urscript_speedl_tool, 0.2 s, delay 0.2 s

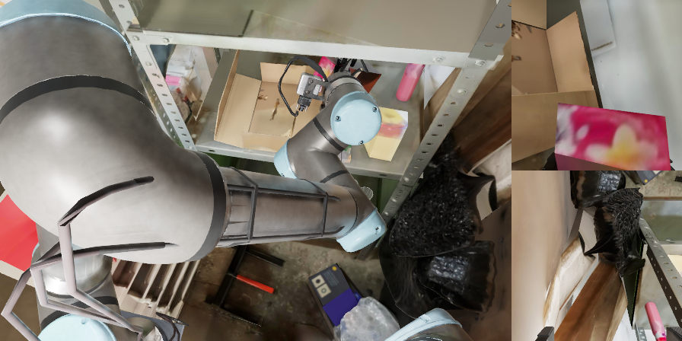R 424 323 225, 10 88 46, -98 0 22, 88. L 123 602 575, 3 56 83, 34 -79 51, 74. Camera 744, -9 87 49, 100 10 0

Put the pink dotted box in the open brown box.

speedl(in_tool([0.000, 0.000, 0.000, 0.00, 0.00, 0.00]), a=5) # right
rq_move(0) # right
speedl(in_tool([0.154, -0.003, 0.008, 0.24, 0.01, -1.62]), a=5) # left
rq_move(158) # left
